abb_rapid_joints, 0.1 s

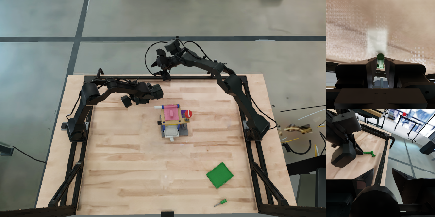R joints -44 148 124 -20 -38 -47, 372 73 95, -3 84 -54, 94 20 26, 43. L joints 26 126 78 -48 -42 -100, 262 184 15, 57 36 -74, -55 84 -1, 11. Camera -302 28 1027, 42 -1 -91, 0 -100 1
T_ROB_R: MoveAbsJ [-44.1,148.1,124.4,-19.7,-37.6,-47.4], vmax, fine, tool0;
T_ROB_R: g_MoveTo 43.0;
T_ROB_L: MoveAbsJ [26.5,126.0,78.0,-48.5,-42.3,-99.8], vmax, fine, tool0;
T_ROB_L: g_MoveTo 11.2;

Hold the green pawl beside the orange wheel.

T_ROB_R: MoveAbsJ [-44.8,144.8,118.8,-17.9,-40.1,-47.1], vmax, fine, tool0;
T_ROB_R: g_MoveTo 43.1;
T_ROB_L: MoveAbsJ [26.5,125.2,78.5,-49.8,-42.3,-99.9], vmax, fine, tool0;
T_ROB_L: g_MoveTo 0.0;
